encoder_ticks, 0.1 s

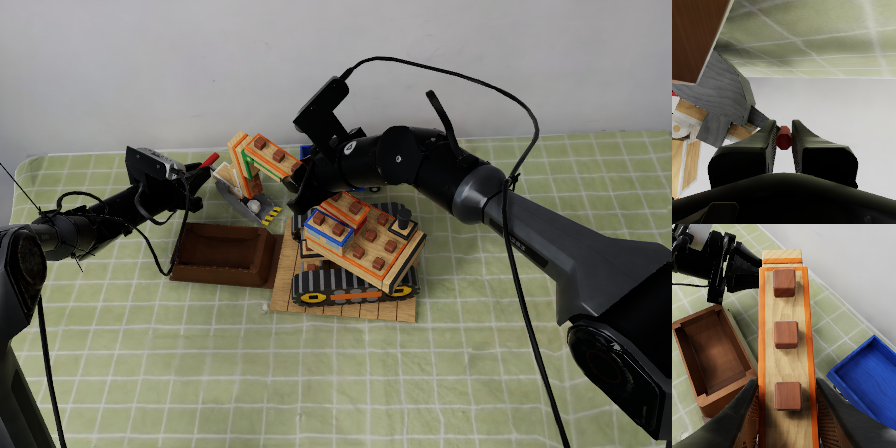R joints 35 117 -96 32 29 -39, 434 81 181, 41 63 -66, 83 -55 -1, 31. L joints 16 131 -72 67 -52 -44, 535 269 67, 76 -55 -35, 55 83 -12, 12. Camera 13 -3 711, 54 5 -84, 1 -100 -5
2441,3383,952,2415,2377,1608,31,2229,3533,1233,2814,1454,1551,12

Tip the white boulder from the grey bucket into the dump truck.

2440,3361,946,2388,2388,1639,27,2223,3509,1222,2835,1464,1518,7
